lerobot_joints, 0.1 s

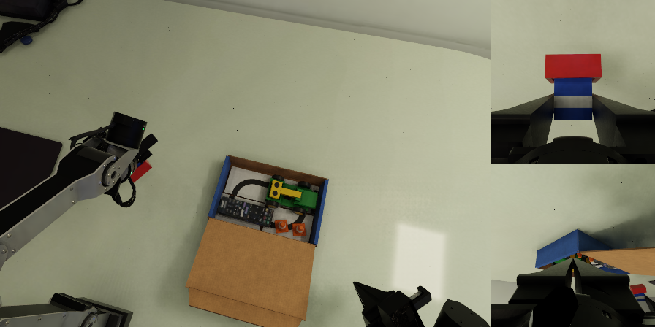R joints -2 41 18 -31 -31 -35, 195 -208 117, 51 49 -71, -69 72 0, 0. L joints -5 92 54 -32 -22 -58, 342 329 103, 36 34 -87, -81 58 -11, 38. Camera 155 0 771, 34 9 -94, 24 -97 -1
{"right_j1.pos": -2.0, "right_j2.pos": 40.9, "right_j3.pos": 17.9, "right_j4.pos": -31.4, "right_j5.pos": -30.9, "right_j6.pos": -35.4, "right_grip.pos": 0, "left_j1.pos": -4.8, "left_j2.pos": 92.0, "left_j3.pos": 54.2, "left_j4.pos": -32.0, "left_j5.pos": -21.8, "left_j6.pos": -57.6, "left_grip.pos": 43}

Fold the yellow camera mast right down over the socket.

{"right_j1.pos": -2.0, "right_j2.pos": 40.9, "right_j3.pos": 17.9, "right_j4.pos": -31.4, "right_j5.pos": -30.9, "right_j6.pos": -35.4, "right_grip.pos": 0, "left_j1.pos": -8.6, "left_j2.pos": 96.2, "left_j3.pos": 61.6, "left_j4.pos": -40.2, "left_j5.pos": -18.2, "left_j6.pos": -64.2, "left_grip.pos": 17}
